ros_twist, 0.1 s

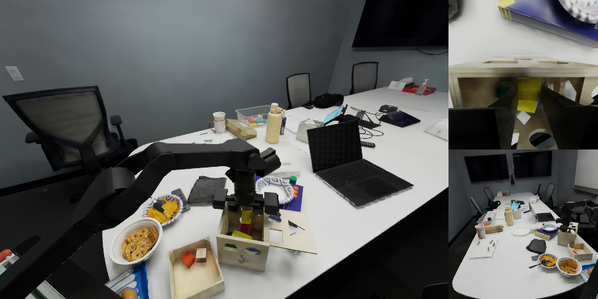R 442 -278 115, 10 -2 -99, 25 -97 4, 24. Camera 107 -373 567, 77 37 -52, 42 -91 -3

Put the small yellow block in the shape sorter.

twist: {linear: {x: -0.003, y: 0.000, z: -0.063}, angular: {x: 0.00, y: 0.00, z: 0.00}}
gripper: {position: 0.014}
